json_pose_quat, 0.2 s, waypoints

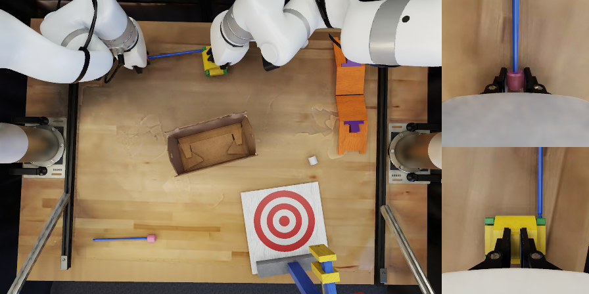R 254 44 73, -4 35 -94, 99 15 1, 10. L 258 248 31, 1 -4 -100, -99 -16 0, 21. Camera -20 20 860, 3 0 -100, 2 -100 0
{"right": {"position": [0.254, 0.044, 0.073], "rotation": [0.131, -0.639, -0.748, -0.119], "gripper": 0.010}, "left": {"position": [0.258, 0.248, 0.031], "rotation": [0.014, 0.761, -0.649, 0.017], "gripper": 0.021}}

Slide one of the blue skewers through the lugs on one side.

{"right": {"gripper": 0.000}, "left": {"position": [0.259, 0.246, 0.032], "rotation": [0.014, 0.760, -0.650, 0.017], "gripper": 0.000}}
